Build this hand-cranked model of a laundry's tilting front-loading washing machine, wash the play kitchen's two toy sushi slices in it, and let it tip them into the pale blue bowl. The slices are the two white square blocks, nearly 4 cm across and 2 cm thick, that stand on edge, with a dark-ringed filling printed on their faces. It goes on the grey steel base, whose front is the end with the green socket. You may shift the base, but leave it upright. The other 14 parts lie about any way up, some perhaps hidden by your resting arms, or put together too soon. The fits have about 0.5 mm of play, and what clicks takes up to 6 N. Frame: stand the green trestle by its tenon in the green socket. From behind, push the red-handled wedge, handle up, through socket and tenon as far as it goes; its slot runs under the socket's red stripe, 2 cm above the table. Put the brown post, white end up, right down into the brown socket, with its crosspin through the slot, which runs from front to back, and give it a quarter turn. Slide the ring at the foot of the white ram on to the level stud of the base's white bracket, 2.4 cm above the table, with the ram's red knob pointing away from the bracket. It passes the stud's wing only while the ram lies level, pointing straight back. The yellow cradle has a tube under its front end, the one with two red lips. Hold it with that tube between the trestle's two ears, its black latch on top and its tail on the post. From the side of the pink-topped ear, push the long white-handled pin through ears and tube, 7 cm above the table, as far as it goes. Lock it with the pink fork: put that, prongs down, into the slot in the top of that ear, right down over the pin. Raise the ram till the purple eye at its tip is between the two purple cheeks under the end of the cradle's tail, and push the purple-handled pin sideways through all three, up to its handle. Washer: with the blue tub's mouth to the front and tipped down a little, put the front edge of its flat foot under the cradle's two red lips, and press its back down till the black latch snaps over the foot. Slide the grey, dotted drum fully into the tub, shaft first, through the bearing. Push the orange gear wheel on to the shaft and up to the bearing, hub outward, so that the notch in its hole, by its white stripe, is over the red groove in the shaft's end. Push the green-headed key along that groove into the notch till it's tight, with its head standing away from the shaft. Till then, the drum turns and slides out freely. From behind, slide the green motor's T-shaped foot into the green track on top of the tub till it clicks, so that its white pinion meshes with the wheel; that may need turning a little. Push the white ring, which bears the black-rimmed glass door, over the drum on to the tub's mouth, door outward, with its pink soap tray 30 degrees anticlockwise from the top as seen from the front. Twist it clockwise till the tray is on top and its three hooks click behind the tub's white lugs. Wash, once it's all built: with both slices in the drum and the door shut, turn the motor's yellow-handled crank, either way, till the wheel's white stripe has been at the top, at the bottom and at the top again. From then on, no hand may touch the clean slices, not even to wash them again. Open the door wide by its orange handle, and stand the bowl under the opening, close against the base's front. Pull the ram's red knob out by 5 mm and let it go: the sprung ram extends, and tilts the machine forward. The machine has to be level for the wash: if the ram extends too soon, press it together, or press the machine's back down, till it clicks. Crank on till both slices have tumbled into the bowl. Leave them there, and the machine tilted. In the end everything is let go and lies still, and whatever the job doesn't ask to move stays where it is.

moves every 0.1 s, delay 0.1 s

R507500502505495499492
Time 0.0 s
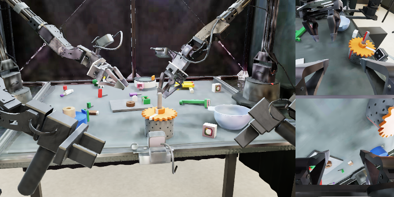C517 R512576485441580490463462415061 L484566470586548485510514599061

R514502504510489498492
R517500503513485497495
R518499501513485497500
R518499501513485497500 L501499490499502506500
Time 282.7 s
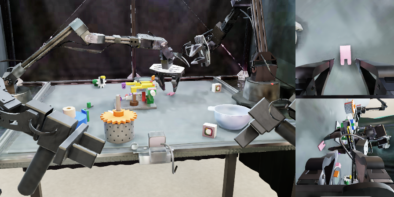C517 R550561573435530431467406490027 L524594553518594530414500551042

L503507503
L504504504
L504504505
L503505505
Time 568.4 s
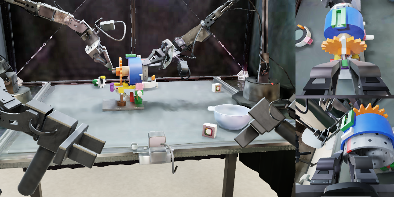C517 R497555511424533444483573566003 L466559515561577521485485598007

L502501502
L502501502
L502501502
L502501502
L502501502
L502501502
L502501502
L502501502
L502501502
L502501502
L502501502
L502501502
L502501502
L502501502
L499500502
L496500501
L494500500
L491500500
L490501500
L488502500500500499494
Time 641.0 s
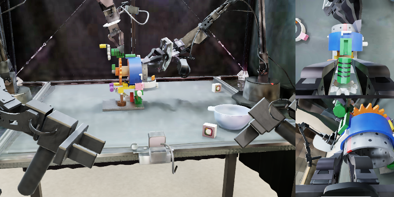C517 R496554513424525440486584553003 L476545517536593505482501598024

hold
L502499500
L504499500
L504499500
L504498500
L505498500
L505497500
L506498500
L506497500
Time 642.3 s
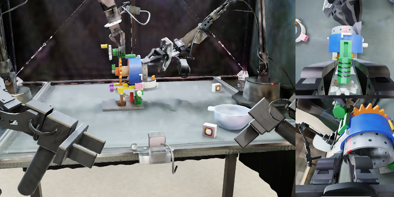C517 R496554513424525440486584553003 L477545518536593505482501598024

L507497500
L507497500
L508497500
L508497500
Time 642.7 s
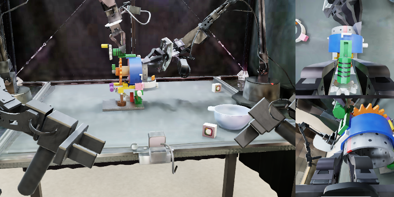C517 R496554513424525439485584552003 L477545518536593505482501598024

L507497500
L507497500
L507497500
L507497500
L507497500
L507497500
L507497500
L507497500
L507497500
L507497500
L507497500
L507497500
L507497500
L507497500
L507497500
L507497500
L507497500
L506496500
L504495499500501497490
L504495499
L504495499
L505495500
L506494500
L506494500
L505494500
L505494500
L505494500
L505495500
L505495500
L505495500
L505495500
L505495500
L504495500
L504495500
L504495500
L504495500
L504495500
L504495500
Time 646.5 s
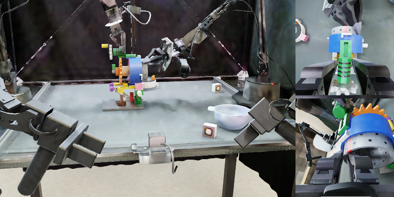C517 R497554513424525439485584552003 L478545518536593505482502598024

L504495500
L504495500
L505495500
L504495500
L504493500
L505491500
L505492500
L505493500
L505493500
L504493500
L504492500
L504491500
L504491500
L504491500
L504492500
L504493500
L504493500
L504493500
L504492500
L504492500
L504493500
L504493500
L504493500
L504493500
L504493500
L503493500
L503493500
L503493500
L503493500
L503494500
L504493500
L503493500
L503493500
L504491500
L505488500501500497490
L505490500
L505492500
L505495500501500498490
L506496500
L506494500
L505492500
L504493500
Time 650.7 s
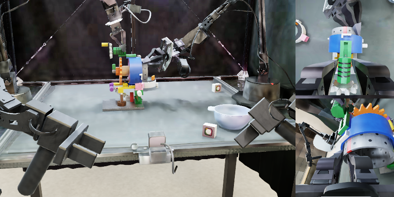C517 R497553513424525439485584552003 L478544518536593505482501598024

L504495499
L504494499
L504495499
L504495499
L504495499
L504495500
L504495499
L504495500
L504495500
L504495500
L504495500
L504495500
L504495500
L504495500
L505497500500500501490
L505498500500500504490
L505499500499500506490
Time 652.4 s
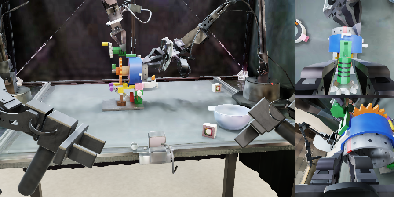C517 R497554513424525439485584552003 L478544518533594505482501598024

L505499500499500507490
L505499500500500507490
L504500499500500507490
L503500499500500506490
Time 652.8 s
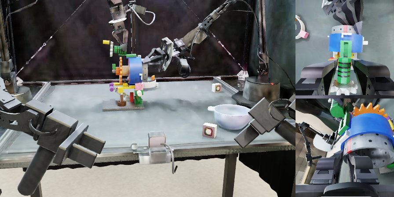C517 R497554513425525439485584552003 L478544518525597504482501598024

L503501499499500505490
L502502499
L501503499
L501504498
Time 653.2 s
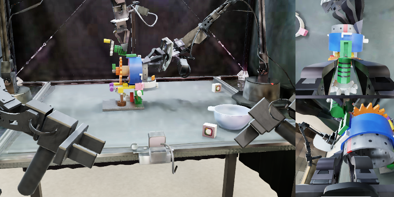C517 R497554513425525439485584552003 L478544518521598503482501598024

L501506499
L502505498
L502505499
L502505498
L502506499
L503505498
L503505498
L502505499
L502505499
L503504499
L502505499
L502505499
L502505499
L503505499
L502505499
L503505498
L502505499
L502505499
L503504499
L502505499
L499504498500500498490
L496503497501500497490
L494502497501500496490
L492501497500500496490
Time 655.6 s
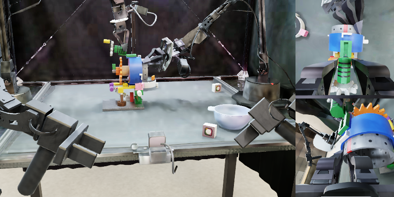C517 R497554513425525439485584553003 L478544518523597504482501598024

L490501496500500496490
L488501496500500496490
L486504498501500496490
L484507498501500497490
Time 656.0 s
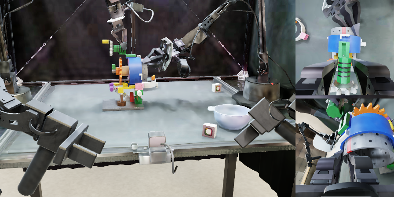C517 R496554513424525440486584553003 L478542517532595504482501598024

L484508499501500497490
L484508499500500497490
L484508500500500497490
L484509501500499497490
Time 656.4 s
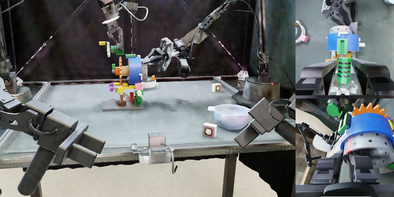C517 R496554513424525440486584553003 L476542516539592505483502599024

L487509502500499497490
L490510502500499498490
L493512503
L494515503500499503490
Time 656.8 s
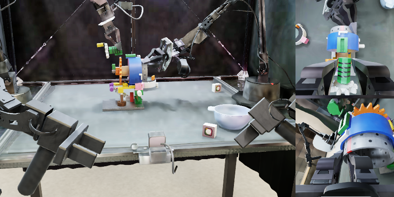C517 R496554513424525440486584553003 L475543516546589506483502599024

L495512503500499504490
L496509503499500504490
L496509502499500504490
L497508503499499504490
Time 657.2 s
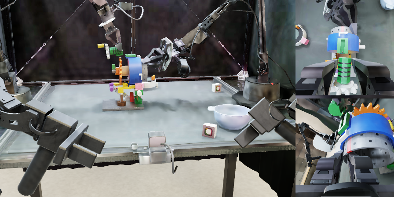C517 R496554513424525440486584553003 L475543516546588507483502599024

L498507503500499503490
L498507503500499503490
L498506503500499503490
L498507503499499503490
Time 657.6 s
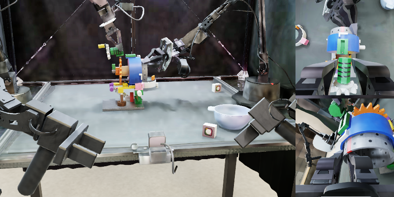C517 R496554513424525440486584553003 L476543516546589507483501599024

L498507502499499503490
L499506502499499503490
L499506502500499503490
L499506502500499503490
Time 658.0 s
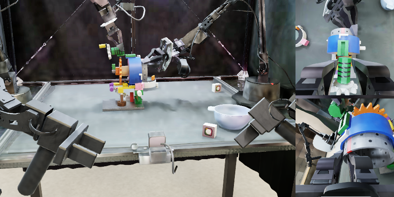C517 R496554513424525440486584553003 L477543516546588507483501599024

L497507502499499503490
L496507501499499503490
L496506501499499503490
L496506501499500503490
L496506501499499503490
L495507501500499503490
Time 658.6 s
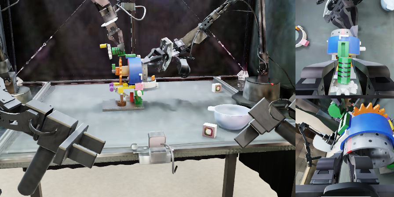C517 R496554513424525440486584553003 L477543516546588507483502598024

L495507501500500503490
L495507501499499503490
L495507501499499503490
L495507501499499503490
L495507501500500503490
L495507501500500503490
L495507501499499503490
L495507501499499503490
L495507501499499503490
L495507501499500503490
L495507501499500503490
L495507501500499504490
L495507501500500504490
L495507502500500503490
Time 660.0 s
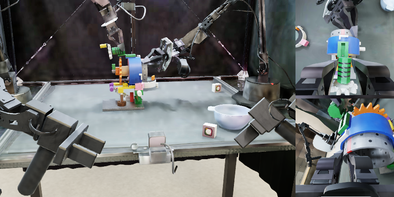C517 R496554513424525440486584553003 L477543516546588507483502598024

L495507501499499503490
L495507501499499503490
L495507501499500503490
L495507502500500503490
L495507501500500503490
L495507501500499504490
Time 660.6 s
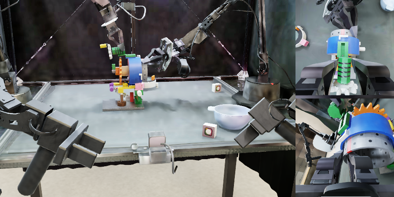C517 R496554513424525440486584553003 L477543516546588506483502598024

L495507501499499504490
L495507501499499503490
L495507501
L495507502500500503490
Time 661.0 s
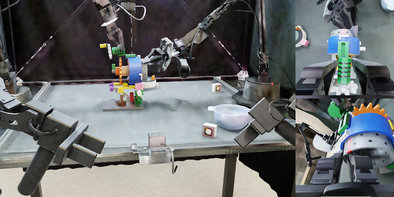C517 R496554513424525440486584553003 L477543516546588507483502598024

L495507501500500503490
L495507501500500503490
L495507501499499503490
L495507501499499503490
L494507501499500503490
L494507501500500503490
L494507501500500504490
L494507501500500504490
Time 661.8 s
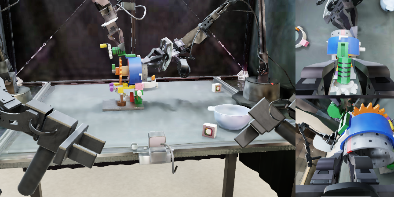C517 R496554513424525440486584553003 L477543516546588507483502598024

L494507501499499503490
L495507501499499503490
L495507502500499503490
L495507501500500503490
L495507501499499503490
L495507501499499503490
L495507501499499503490
L495507501500499503490
L495508502500499503490
L495507501499500503490
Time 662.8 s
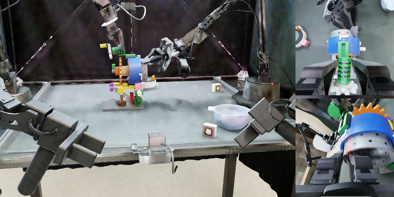C517 R496554513424525440486584553003 L477543517546588507483501598024

L494507501499499503490
L494508501499500504490
L494508501499500504490
L495507501499500503490
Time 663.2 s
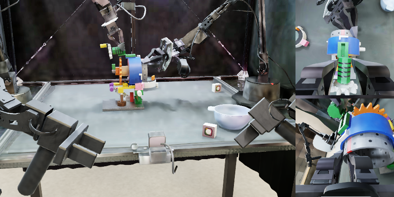C517 R496554513424525440486584553003 L477543516546588507483502598024

L495507501500500503490
L495507502500499503490
L495507502500499503490
L494507502500499503490
L494507501499499503490
L494507501499499503490
L494507501499499503490
L494507501500500504490
L494507501500500504490
L495507500499500503490
L495507501499499503490
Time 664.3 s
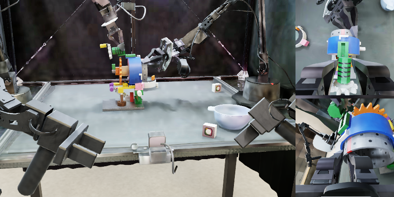C517 R496554513424525440486584553003 L477543516546588507483501599024

L495507502499499503490
L497505501500500502490
L499504501
L498503501
L497504500
L496504500
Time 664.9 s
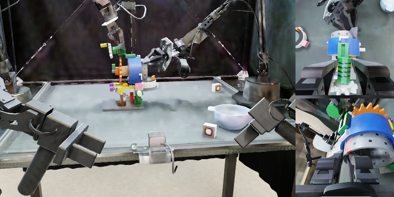C517 R496554513424525440486584553003 L478542517547588507483502599024

L495506500
L496506501
L496506500
L496507500
L496507500
L496507501
L496509502499500504490
L496508501499500504490
L496508502499500504490
L495507502499500504490
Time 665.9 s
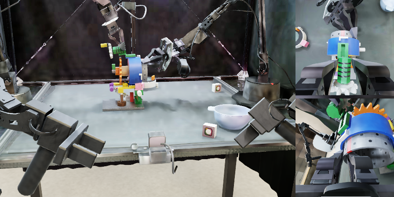C517 R496554513424525440486584553003 L478543516546588506483502599024

L495507502500500504490
L495506503500499504490
L495507503500499504490
L495507502499499504490
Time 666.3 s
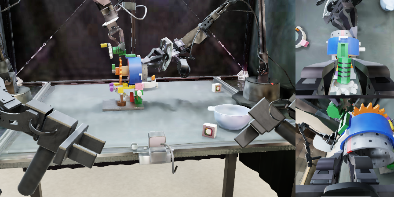C517 R496554513424525440486584553003 L478543516546589506483502599024

L495507502499500504490
L495508502499499505490
L495507503499499504490
L494507503499499504490
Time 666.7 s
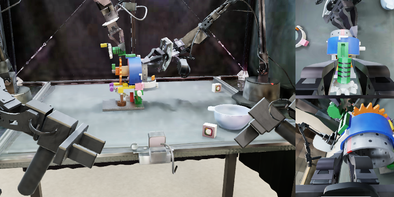C517 R496554513424525440486584553003 L478543516544589506484502599024

L495506503500499503490
L495506503500499503490
L495506503499499503490
L495506502499499503490
L495506503500499503490
L495506503500499503490
L495506503499499503490
L495506503499499503490
L495506503500499503490
L495506504500499503490
L495506503499499503490
L495506503499499503490
L495506503500499503490
L495506503500499503490
L495506503499499503490
L495506503499499503490
L495506503500499503490
L495506503500499503490
L495506503500499503490
L495506503499499503490
L495506503499499503490
L495506503500499503490
L495506503500499503490
L495506503500499503490
L495506503499499503490
L495506503500499503490
L495506503499499503490
L495506502499499503490
L495506503500499503490
L495506503500499503490
L495506503499499503490
L495506502499499503490
L495506503499499503490
L495506503500499503490
L495506503500499503490
L495506503499499503490
L495506503499499503490
L493507503499499504490
L491508503500499504490
L490507503500499503490
L489506502
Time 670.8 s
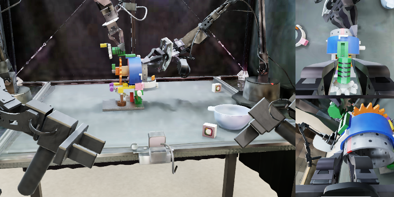C517 R496554513424525440486584553003 L477543516544590506484502599024

L488506502500499503490
L488507502499499503490
L487508502499499503490
L487508503499499504490
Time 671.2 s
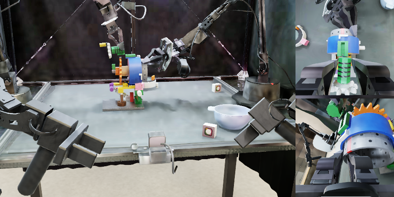C517 R496554513424525440486584553003 L477542516545589506484502599024

L488508503500499504490
L490508503500499504490
L491508502499499504490
L491509502499499504490
L491509502499499504490
L491509502499499504490
L491509502500499504490
L492508502500499503490
L492508502499499503490
L491509502499499504490
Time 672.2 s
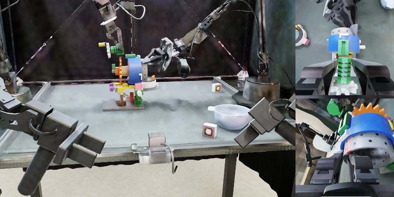C517 R496554513424525440486584553003 L476542516545589506483501599024

L491509502499499504490
L491509502499499504490
L491509502499499504490
L491509502499499504490
L491509503500499504490
L491509502500499504490
L491509502499499504490
L491509502499499503490
L492509501499499503490
L493507501
L497503501500500501490
L499500500
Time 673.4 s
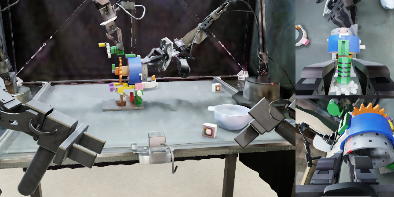C517 R496554513424525440486584553003 L476542516545589506483502599024

hold
L497502501
L496504501
L496504501
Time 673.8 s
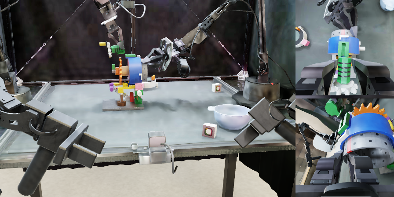C517 R496554513424525440486584553003 L477541517546589506483502599024

L496504501
L496504501
L497504501
L497504500
L497504501
L497504501
L497504501
L497504501
L497504500
L498503500
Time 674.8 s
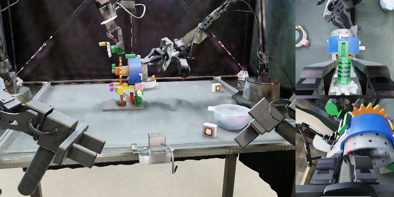C517 R496554513424525440486584553003 L476542516545589506483502599024

L498503500
L499503500
L499503500
L499503501
L499503501
L498503501
L499502500
L499503501
L499502500
L499502500
L499502500
L499502501
L499502501
L499502501
L499502500
L499502501
L499502500
L499502500
L499502500
L499502500
L498502500
L496502500
L495503500
L494504501
L493504501
L493505500500499502490
L493505501
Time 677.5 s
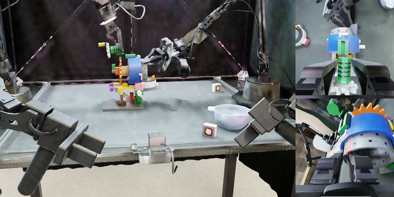C517 R496554513424525440486584553003 L476542516544589506484501599024

L492505501
L492506501
L492505501499499502490
L492505501
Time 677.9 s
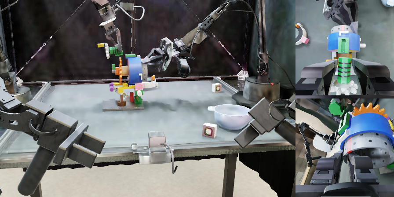C517 R496554513424525440486584553003 L475543516543590506484501599024

L492505502
L493505501
L494504501
L497504502
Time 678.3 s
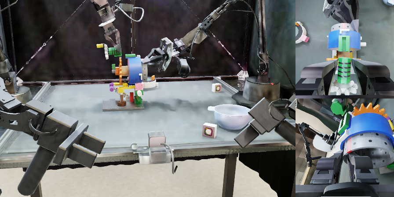C517 R496554513424525440486584553003 L474544516542590506483501599024

L499504502
L500504502
L500504502
L500503502
L501502502
L501502502
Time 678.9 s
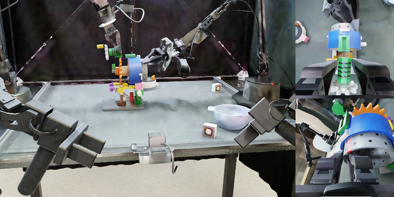C517 R496554513424525440486584553003 L474545517542591506483501599024

L501501502
L502501502
L502500502
L502500502
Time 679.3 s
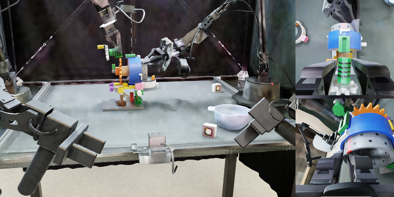C517 R496554513424525440486584553003 L475545517542591506483501599024

L502500501
L502500501
L502501501
L502500501
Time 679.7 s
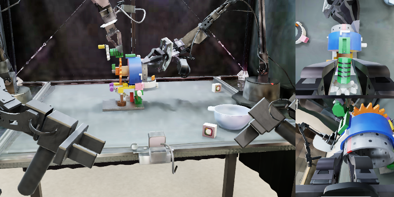C517 R496554513424525440486584553003 L475545517542591506483501599024

L503500501
L503500500
L502500500
hold
